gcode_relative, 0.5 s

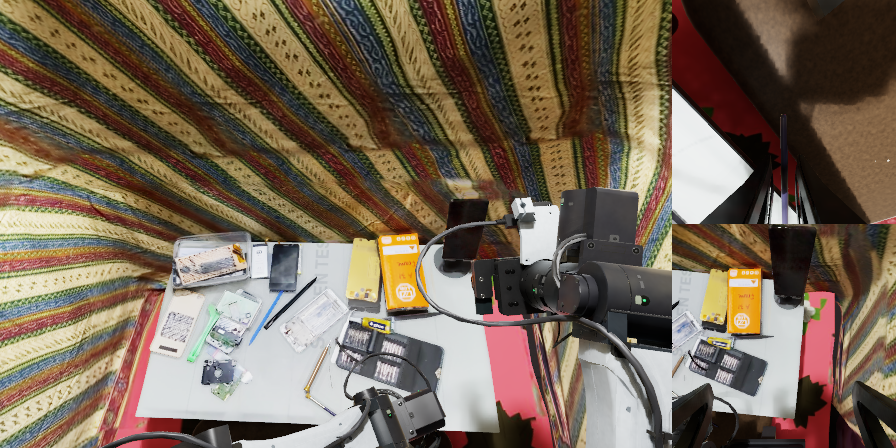R 273 -291 302, 45 0 -89, 2 -100 1, 98. L 102 -88 8, 0 1 -100, -81 59 0, 19. Camera 64 -49 847, 50 -1 -87, -6 -100 -3

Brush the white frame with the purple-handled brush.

T1 G91 G1 X0.0 Y0.0 Z0.0 A0.0 B0.0 C0.0 S37.9
T2 G91 G1 X0.0 Y-0.8 Z-0.4 A0.0 B0.0 C0.0 S0.0
